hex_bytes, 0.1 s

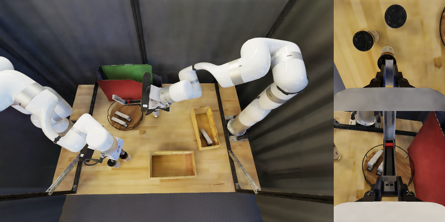R -129 722 387, -70 70 15, 3 -18 98, 23. L -251 828 151, -1 100 1, 22 0 98, 12. Camera 1002, 0 90 43, 100 0 0

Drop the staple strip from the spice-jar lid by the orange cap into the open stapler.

800800800800800800FFF7D78E87027C97987C3FFF
